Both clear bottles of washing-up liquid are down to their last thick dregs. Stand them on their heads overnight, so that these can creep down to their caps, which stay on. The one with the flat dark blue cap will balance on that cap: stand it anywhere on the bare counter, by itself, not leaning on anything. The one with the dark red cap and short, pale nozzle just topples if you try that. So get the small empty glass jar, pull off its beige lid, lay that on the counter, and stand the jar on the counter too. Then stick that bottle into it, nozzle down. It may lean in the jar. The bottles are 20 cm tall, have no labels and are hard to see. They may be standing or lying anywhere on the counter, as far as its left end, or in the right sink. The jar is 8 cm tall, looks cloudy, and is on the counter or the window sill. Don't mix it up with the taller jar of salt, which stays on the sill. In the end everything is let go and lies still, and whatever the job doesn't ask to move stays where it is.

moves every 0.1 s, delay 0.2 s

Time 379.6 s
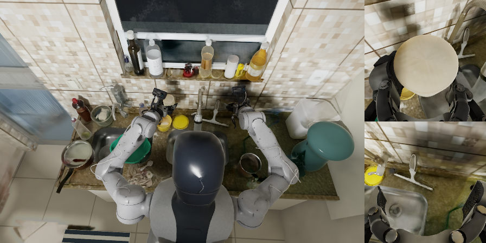C559 R576742421491558581599498513121e624752324 L487738417546535582588494453067e408764329

L494527475500506500490
L494526477500506500490
L495526477500506500490
L494527476500506500490
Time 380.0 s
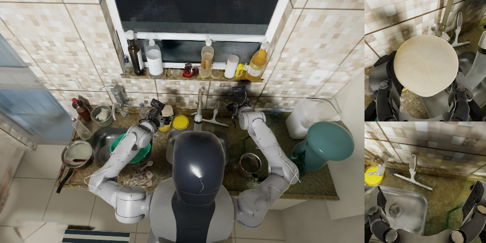C559 R576742421491558581599498513121e624752324 L485748408554535577583494444067e401769315

L494527476500506500490
L494528476500506500490e493504461
L494529475499506500490e495503461
L494527477499505500490
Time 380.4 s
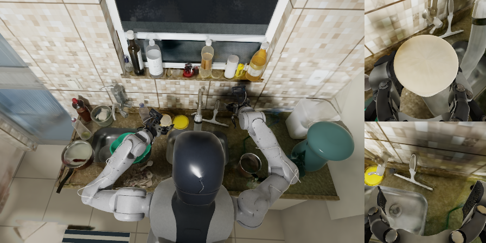C559 R576742421491558581599498513121e624752324 L483758398561534572577495436067e396771301

L494527476500505501490
L494528475500506501490
L495527476499506501490
L494527477499505501490
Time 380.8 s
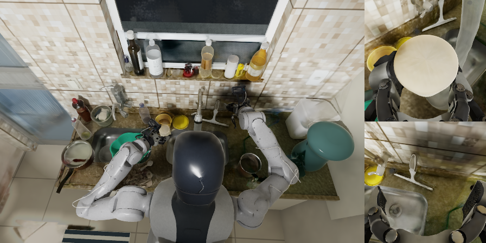C559 R576742421491558581599498513121e624752324 L481769388567533566571496430067e393770286

L494527476500506500490
L495527476499506500490
L493528477499504501490
L494528477500505501490e507499473
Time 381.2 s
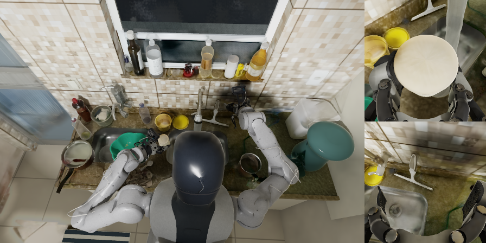C559 R576742421491558581599498513121e624752324 L480779378573534559564497423067e392768274

L494527477499505501490e508500476
L494527478499504501490
L494527477500505501490
L494527478499505500490
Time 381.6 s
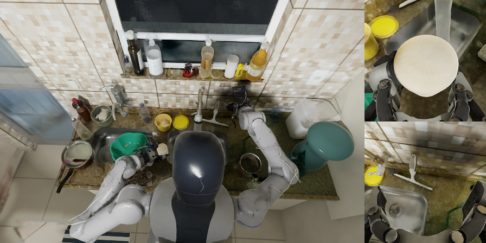C559 R576742421491558581599498513121e624752324 L478790369577535553557498418067e394767265

L494528479499504501490
L495528480500504501490
L496524482499503501490
L497521487499502501490
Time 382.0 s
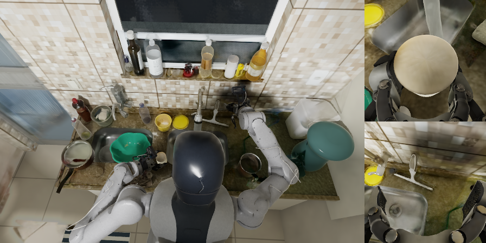C559 R576742421491558581599498513121e624752324 L475801360580536547551500414067e396765258

L499518490e495493500
L499515492499502500490e492491503
L499511493
L499509497
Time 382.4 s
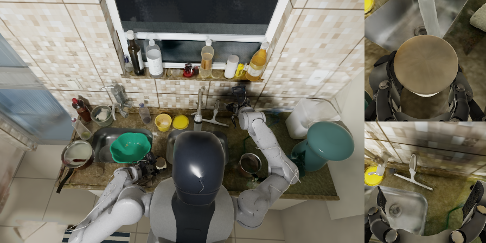C559 R576742421491558581599498513121e624752324 L474809355581537545548500412067e396764256

L500508498
L500508499e494496505
L500504500e492494507
L500506499
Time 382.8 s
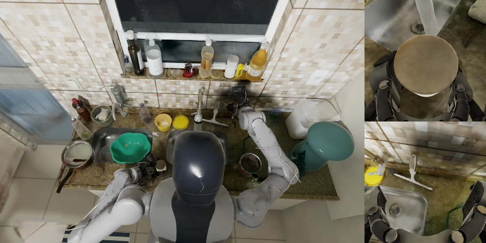C559 R576742421491558581599498513121e624752324 L474812354582538543547500412067e396763257

L500506499
L500507500
L500504501
hold
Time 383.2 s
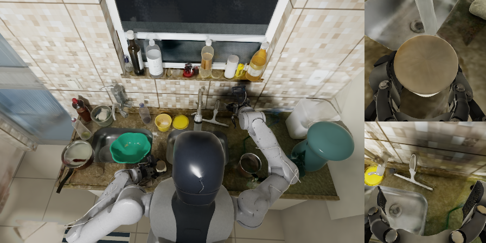C559 R576742421491558581599498513121e624752324 L474815353582538543547500411067e394762258

Le497497503
Le497497503
hold
hold
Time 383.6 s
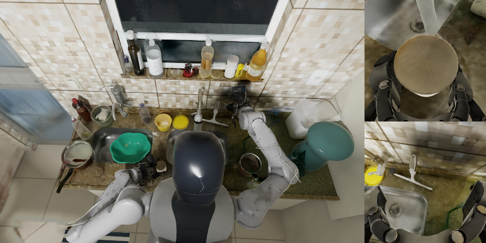C559 R576742421491558581599498513121e624752324 L474816353582538543547500412067e394762259

hold
L500500500500500500525
L500500500500500500525
L500501500500500500518
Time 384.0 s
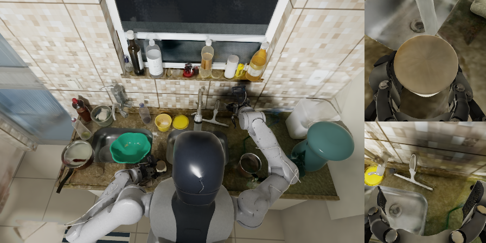C559 R576742421491558581599498513121e624752324 L474816353582538543547500412070e394762259

hold
hold
hold
hold
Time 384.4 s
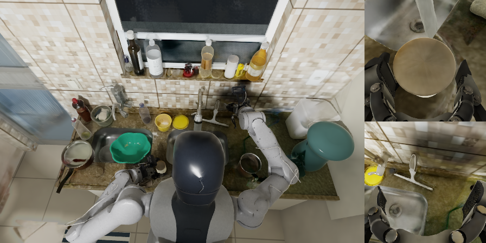C559 R576742421491558581599498513121e624752324 L474816353582538543547499412090e393761259

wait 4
L492493496
L484486491
L475477485
L469472482
L477474488497503507500e488460493
L486478495495505513500e483462508
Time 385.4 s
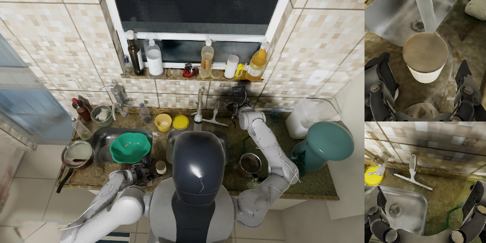C559 R576742421491558581599498513121e624752324 L466809349582537543546499411090e391754255

L498480499494509515500
L502484501493509516500
L505486503494508516500
L506488504494508516500
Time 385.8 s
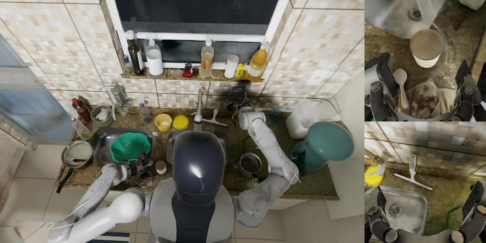C559 R576742421491558581599498513121e624752324 L461801348577554533540499408090e386741258

L507490503494508516500
L507491503495507516500
L507492502495507516500
L507493502495507517500
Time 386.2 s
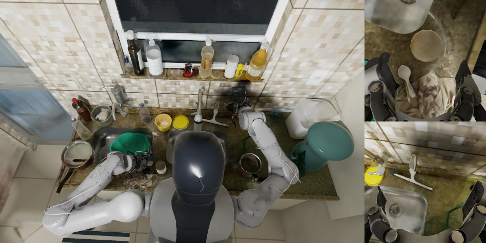C559 R576742421491558581599498513121e624752324 L462797349564574520531499405090e380733273

L507494502496507518500
L508495501496507517500
L507496501497506517500
L506498502497505518500
